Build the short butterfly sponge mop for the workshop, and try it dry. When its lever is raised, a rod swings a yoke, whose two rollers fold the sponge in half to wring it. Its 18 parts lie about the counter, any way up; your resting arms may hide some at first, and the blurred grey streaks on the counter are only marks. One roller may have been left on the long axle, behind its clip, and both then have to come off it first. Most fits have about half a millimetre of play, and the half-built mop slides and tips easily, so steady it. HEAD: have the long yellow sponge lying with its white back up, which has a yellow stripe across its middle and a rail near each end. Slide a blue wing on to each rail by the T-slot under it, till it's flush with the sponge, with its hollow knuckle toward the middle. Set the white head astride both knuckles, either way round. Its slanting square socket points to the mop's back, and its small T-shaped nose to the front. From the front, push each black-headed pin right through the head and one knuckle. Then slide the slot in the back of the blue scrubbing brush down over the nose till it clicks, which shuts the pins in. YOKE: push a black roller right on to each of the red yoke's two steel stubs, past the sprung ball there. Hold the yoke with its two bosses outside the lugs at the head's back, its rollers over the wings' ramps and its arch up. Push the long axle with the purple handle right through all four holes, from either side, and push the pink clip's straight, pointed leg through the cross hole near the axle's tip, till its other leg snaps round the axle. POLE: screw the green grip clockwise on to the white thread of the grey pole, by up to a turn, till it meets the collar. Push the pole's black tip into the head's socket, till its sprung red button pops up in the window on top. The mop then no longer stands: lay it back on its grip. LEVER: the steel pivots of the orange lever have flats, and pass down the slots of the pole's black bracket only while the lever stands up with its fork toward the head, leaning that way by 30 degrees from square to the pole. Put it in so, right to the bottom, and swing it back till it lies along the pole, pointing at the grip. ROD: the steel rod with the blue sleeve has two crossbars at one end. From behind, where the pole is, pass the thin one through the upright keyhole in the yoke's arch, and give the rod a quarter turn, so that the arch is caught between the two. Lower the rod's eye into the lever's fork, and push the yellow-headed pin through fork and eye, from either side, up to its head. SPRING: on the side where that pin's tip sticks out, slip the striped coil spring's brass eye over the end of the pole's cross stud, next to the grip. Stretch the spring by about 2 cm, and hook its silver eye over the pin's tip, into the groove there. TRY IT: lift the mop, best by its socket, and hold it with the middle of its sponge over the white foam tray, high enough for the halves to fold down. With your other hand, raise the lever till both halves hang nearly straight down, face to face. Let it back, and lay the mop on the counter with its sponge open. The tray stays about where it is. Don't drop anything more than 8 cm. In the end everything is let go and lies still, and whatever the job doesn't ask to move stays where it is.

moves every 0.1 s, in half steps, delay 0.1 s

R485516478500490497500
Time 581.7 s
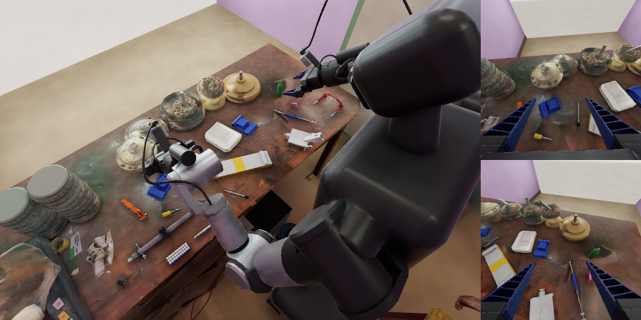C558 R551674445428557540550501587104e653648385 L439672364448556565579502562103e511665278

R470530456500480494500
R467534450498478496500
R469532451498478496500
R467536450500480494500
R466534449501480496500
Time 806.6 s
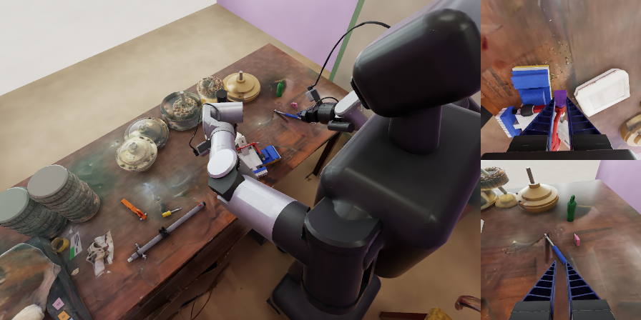C558 R571715449453558566582502557020e642618411 L489717389495599510458489590023e500631318

R518510536506500503500 L497502497
R518510533507500501500 L497502497
R514508526506500503500 L498502496
R511510521
R509506520504500501500 Le497490503
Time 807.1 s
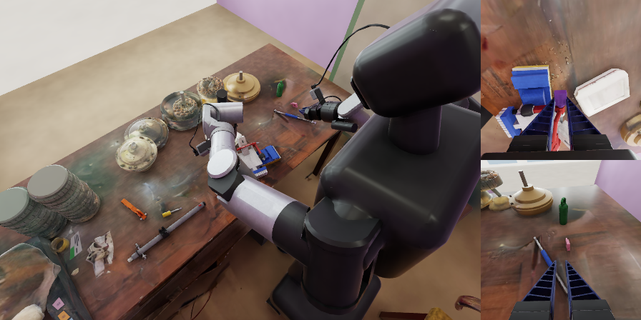C558 R575718456451554568582501558020e645620409 L489717389495599510458489590023e500631318

R506504517 L497502497e497490503
R509506514 L494502497
R506502514501500501500 L497502497
R506502514503500503500
R506504511
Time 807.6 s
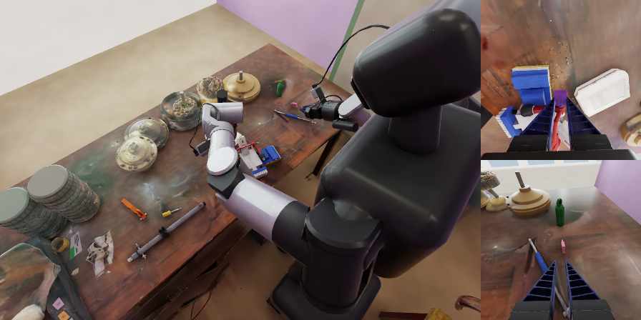C558 R576719459450552569581501559020e645621409 L489717389495599510458489590023e499630318

R503504506
hold
hold
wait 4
R495506514501494499500
R488512524501490499500
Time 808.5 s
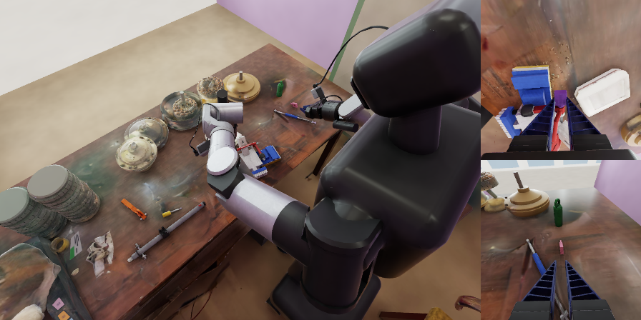C558 R577720461449552569581501559020e645622408 L489717389495599510458489590023e499630318

R488510530503490500500
R491504519503494500500
R493504516
R489506512
R491506513
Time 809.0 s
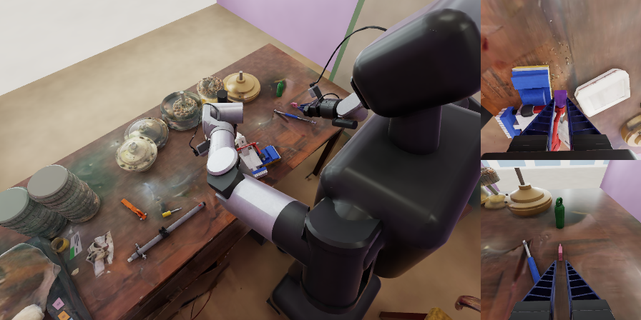C558 R574722465446551566577499564020e643624408 L489717388495599510458489590023e499630318

R492506512
R490504510
R493500507
R492500509
R490504510
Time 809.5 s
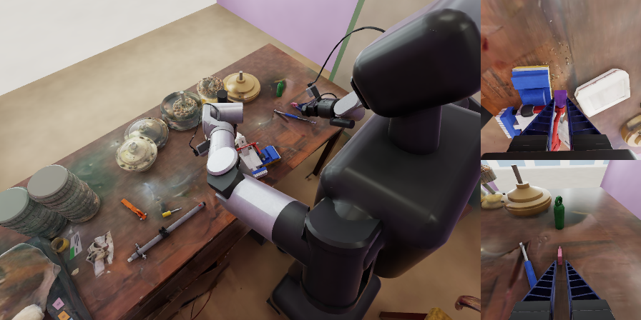C558 R573724467446551567577499563020e641626409 L489717388495599510458489590023e499630318

R492502506500498500481
R497498503500500500481
R499496501500500500493
R499496501500500500495
R497496503500500500495
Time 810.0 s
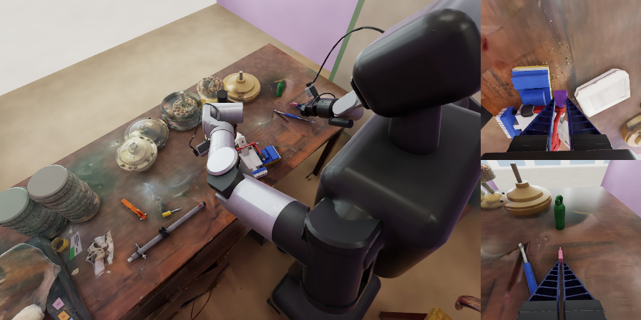C558 R572725468446552566577500564007e640627409 L489717388495599510458489590023e499630318

R499498501500500500495
hold
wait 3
R499474499
R496452496499500499495
R471442470487504493495
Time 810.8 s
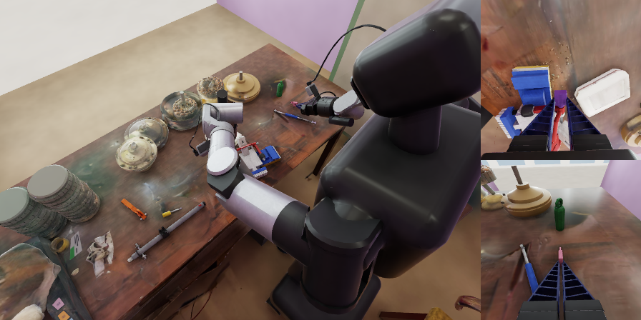C558 R572721468446552566577499563007e641624410 L489717388495599510458489590023e499630318

R450446439475508485495
R438452431476504488495
R447462439481502491495
R456470448484504491495
R453472448484504491495
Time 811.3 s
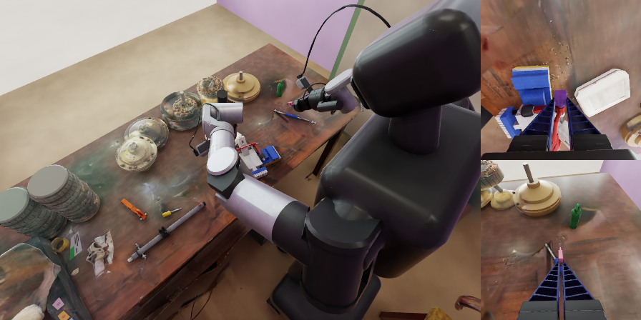C558 R563711455457569558581501558007e636610415 L489717388495599510458489590023e499630318

R451476444484504491495e471494508
R453476445486504492495e469500507
R453478445484504493495
R450480445484504493495
R452482446486504492495
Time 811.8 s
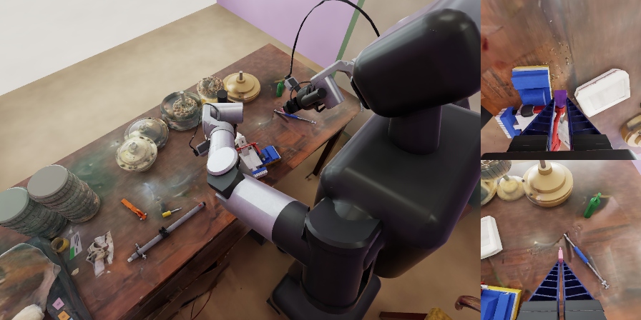C558 R551705439468582547585502553007e625608417 L489717388495599510458489590023e499630318

R452484446486502492495
R450484448486504492495
R452486449487504491495
R453488448484504491495
R453492448484506491495e442520492
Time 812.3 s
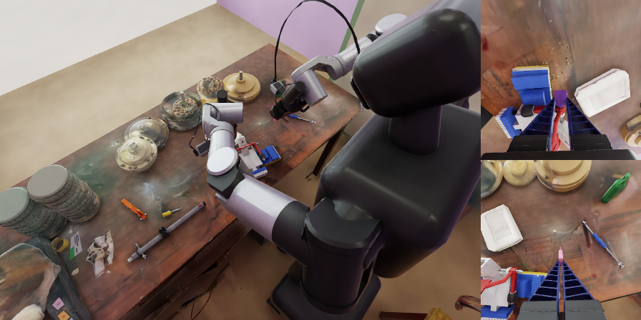C558 R541703425477590537587502550007e612609417 L489717388495599510458489590023e499630318

R453492451486506492495e442524489
R453498445483506489495
R456502450483506489495
R458500458486506492495
R474500473490504493495
